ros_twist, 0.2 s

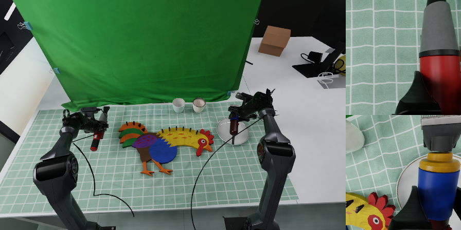R 515 -343 94, 28 21 -94, -20 -94 -27, 44. L 478 369 79, 41 -7 -91, -1 -100 8, 48. Camera -54 5 859, 62 -2 -79, -3 -100 0

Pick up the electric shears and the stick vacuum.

right_twist: {linear: {x: 0.000, y: 0.000, z: 0.000}, angular: {x: 0.02, y: -0.02, z: -0.02}}
right_gripper: {position: 0.000}
left_twist: {linear: {x: -0.001, y: 0.002, z: 0.007}, angular: {x: -0.01, y: -0.01, z: 0.00}}
left_gripper: {position: 0.003}
